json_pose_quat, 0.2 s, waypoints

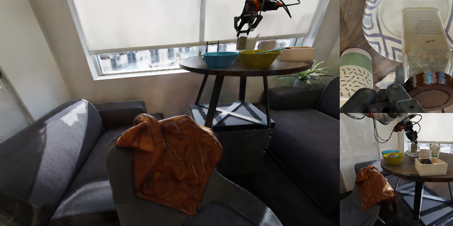R 746 -303 143, 36 -25 -90, 57 82 0, 43. Camera 178 525 147, 77 -42 -48, -51 -86 -6
{"arm": {"position": [0.746, -0.303, 0.143], "rotation": [0.213, 0.289, 0.931, -0.067], "gripper": 0.043}}

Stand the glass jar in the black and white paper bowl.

{"arm": {"position": [0.761, -0.313, 0.121], "rotation": [0.215, 0.287, 0.931, -0.067], "gripper": 0.003}}
